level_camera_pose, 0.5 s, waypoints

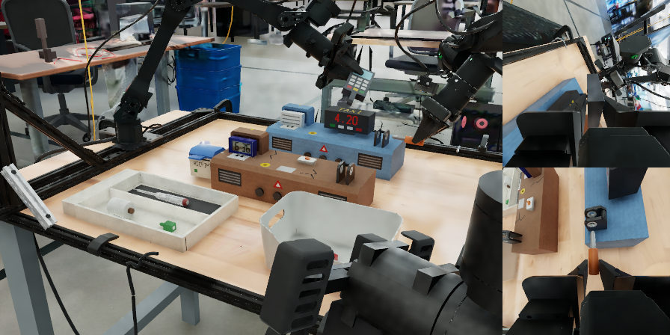R 355 326 943, -54 84 7, 52 26 82, 14. L 249 224 1110, 70 47 -54, 14 -83 -55, 18. Camera 426, 0 38 92, 100 1 0
R589582486446584507552526582014 L562556527570547446514417445018

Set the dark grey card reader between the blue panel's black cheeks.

R589582486446584507551526582000 L578559512566525429464428441000
